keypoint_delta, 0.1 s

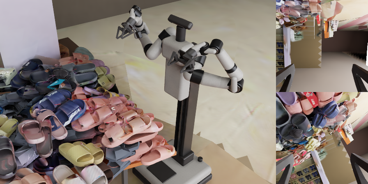R -110 815 1790, -59 60 -54, 37 -39 -84, 89. L 194 814 1415, -73 35 -58, 63 2 -78, 89. Base. Camera 1382, 0 56 83, 100 0 0

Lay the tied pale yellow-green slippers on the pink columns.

R500500500500500500500500500 L500500500 B510498501
